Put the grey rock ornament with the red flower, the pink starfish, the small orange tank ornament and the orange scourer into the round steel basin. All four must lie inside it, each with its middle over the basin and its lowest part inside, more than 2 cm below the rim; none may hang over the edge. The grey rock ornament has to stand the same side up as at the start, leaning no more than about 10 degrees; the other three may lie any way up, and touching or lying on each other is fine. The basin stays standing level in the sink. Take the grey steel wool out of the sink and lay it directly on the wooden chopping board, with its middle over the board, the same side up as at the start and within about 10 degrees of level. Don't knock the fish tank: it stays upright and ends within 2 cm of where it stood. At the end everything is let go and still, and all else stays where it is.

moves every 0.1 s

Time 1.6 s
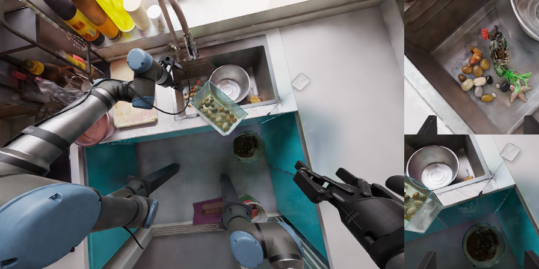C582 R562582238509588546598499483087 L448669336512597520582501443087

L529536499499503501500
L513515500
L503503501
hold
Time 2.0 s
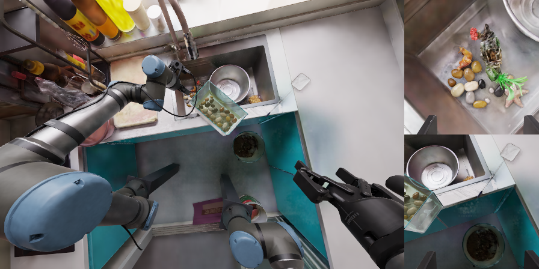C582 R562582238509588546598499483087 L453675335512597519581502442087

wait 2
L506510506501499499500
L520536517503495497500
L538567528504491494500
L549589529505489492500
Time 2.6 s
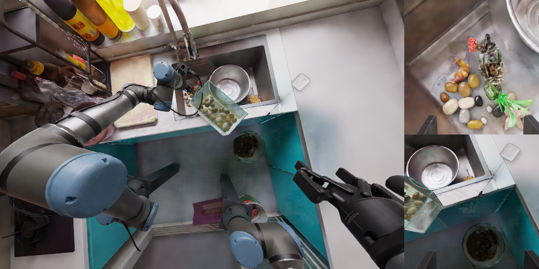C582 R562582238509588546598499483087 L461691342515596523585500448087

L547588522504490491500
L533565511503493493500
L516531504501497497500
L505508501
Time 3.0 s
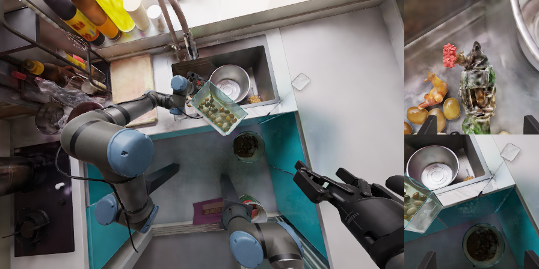C582 R562582238509588546598499483087 L472711346520594528589495454087

hold
hold
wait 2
L504515505
L509544514500499500500
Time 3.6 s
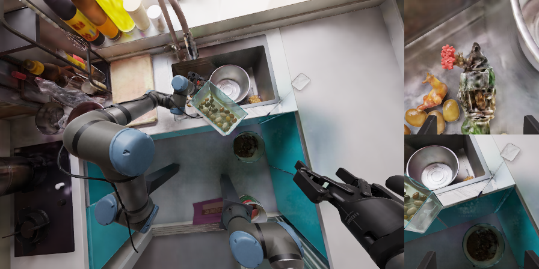C582 R562582238509588546598499483087 L473714347520594528589495454087

L510555517500498500500
L506537510
L502511502
hold
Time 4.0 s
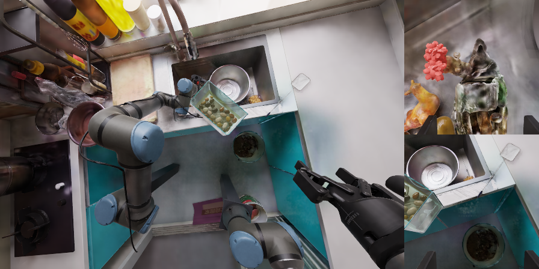C582 R562582238509588546598499483087 L475726350519594528590495456087

hold
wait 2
L500500500500500500460
L500500500500500500460
L500500500500500500460
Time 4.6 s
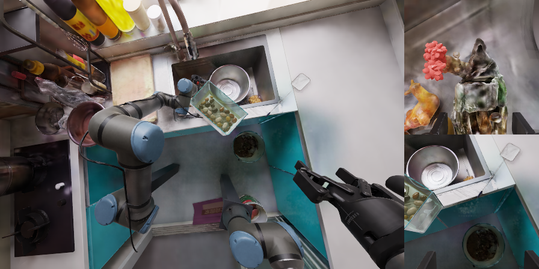C582 R562582238509588546598499483087 L475726350519594528590495456061

L500500500500500500460
L500500500500500500460
L500500500500500500460
L501492504500502498460
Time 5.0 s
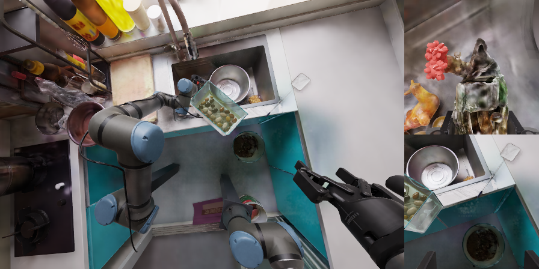C582 R562582238509588546598499483087 L475726350519594528589495456054

L503472514498507494490
L503443527497514488490
L502416537497518483490
L499404536499519481490
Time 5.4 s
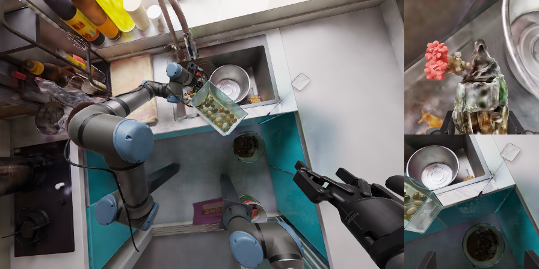C582 R562582238509588546598499483087 L476706359538591519579479442054

L497408530500516482490
L496433520502511487490
L497466510501505494490
L499490503
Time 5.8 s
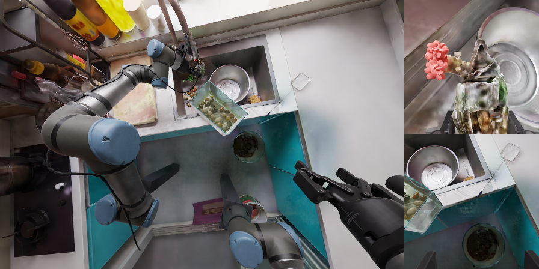C582 R562582238509588546598499483087 L476685365552584513567469433054

L499497502
L500498501
L500497501
L500498501
hold
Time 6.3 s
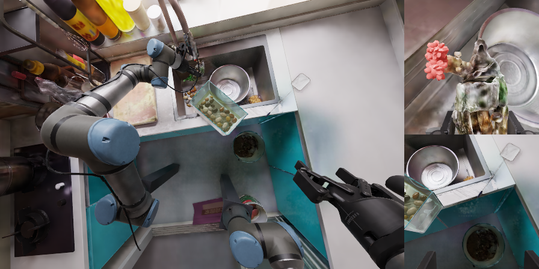C582 R562582238509588546598499483087 L476685365552584513567469432054

hold
hold
L506502502501502499490
L522507506502509498490
L545516509504518497490
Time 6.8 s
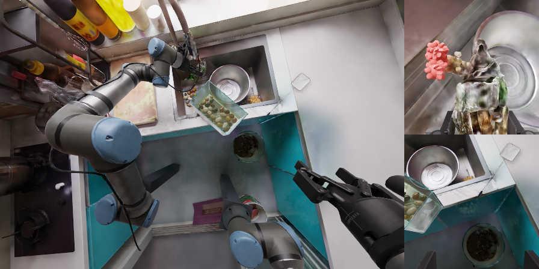C582 R562582238509588546598499483087 L480685367554583511562470427054

L565526508506527495490
L576531505508531494490
L578533499509531492490
L573532493508528493490
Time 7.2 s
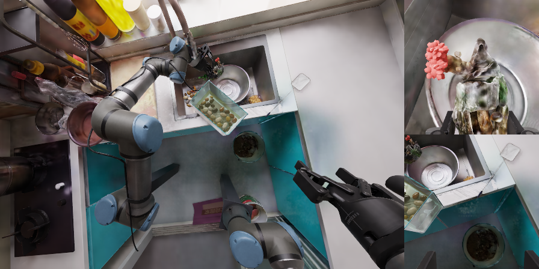C582 R562582238509588546598499483087 L507695368563578498528475407054

L559528490507523493490
L539519492504515496490
L517511495501507498490
L505505497
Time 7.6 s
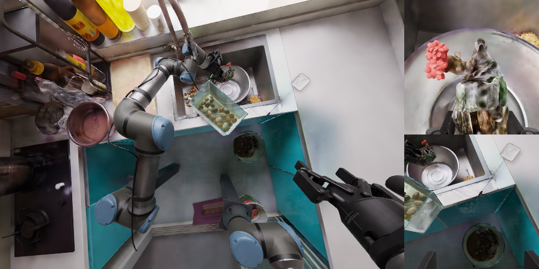C582 R562582238509588546598499483087 L520700365566575490510478403054

L500504498
L500504499
L500504499
L500504499
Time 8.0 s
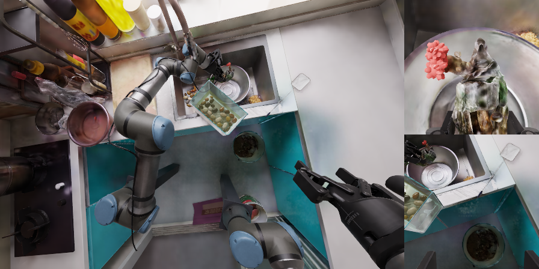C582 R562582238509588546598499483087 L520701365566575490510478403054

L500502499
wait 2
L501508501501501503490
L504525504504504510490
L506542507508508519490
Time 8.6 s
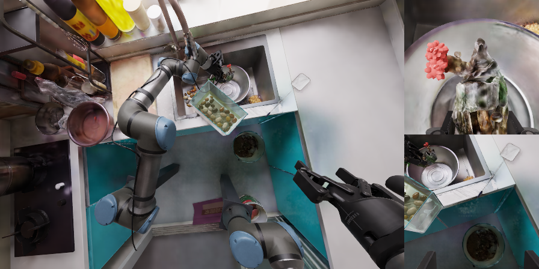C582 R562582238509588546598499483087 L521706366559580490509482402054

L506551507509510525490
L503545505509510524490
L501531503506508517490
L500514501503504508490
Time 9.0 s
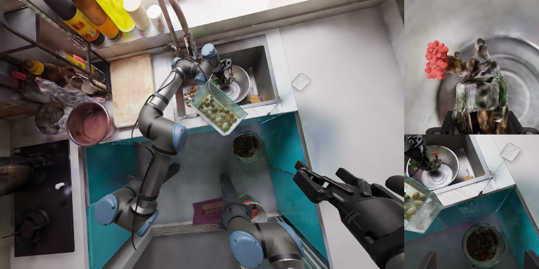C582 R562582238509588546598499483087 L522721367536593494501493400054

L500503500
hold
L500497501
L501495502
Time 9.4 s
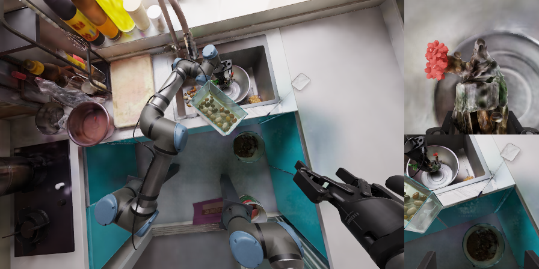C582 R562582238509588546598499483087 L522722367535593494500493400054

L501496502
L500498501
L500498501
hold
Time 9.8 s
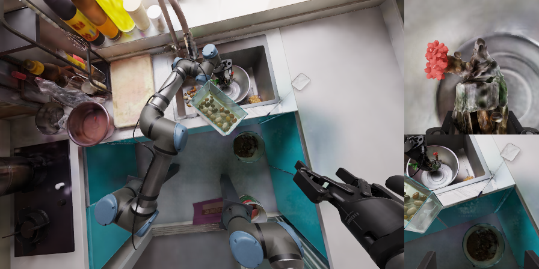C582 R562582238509588546598499483087 L522721368535593494501494400054

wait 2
L501503500
L504510499
L505513498
L503512497
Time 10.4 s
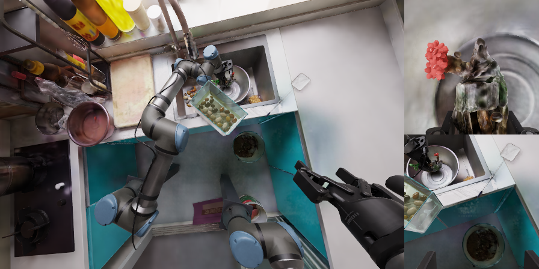C582 R562582238509588546598499483087 L523723367535593494500494400054

L501505499
L500503499
L500503499
L500504498
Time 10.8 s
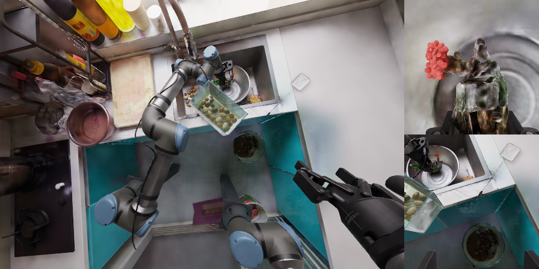C582 R562582238509588546598499483087 L523724367535593494500494400054

hold
L500502499
L500502500
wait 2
L500501499500500500514
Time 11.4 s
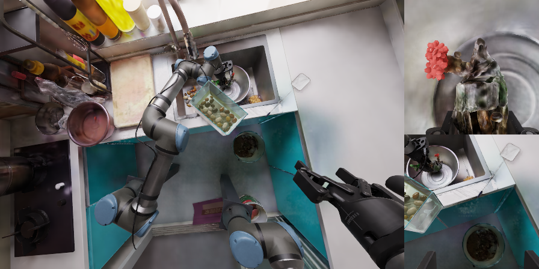C582 R562582238509588546598499483087 L523725367535593494501494400054

L500501500500500500514
L500500500500500500514
L500498501500500500509
hold
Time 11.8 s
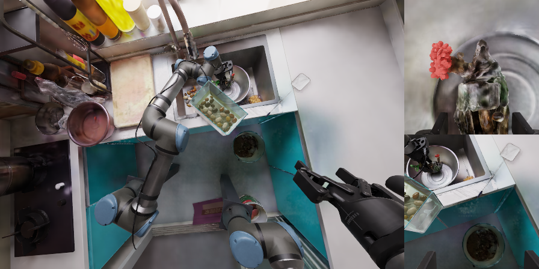C582 R562582238509588546598499483087 L523725367535593494500494400068

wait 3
L500497499499498498500
L501487498495492493500
L503471497490484486500
L503453496485476480500
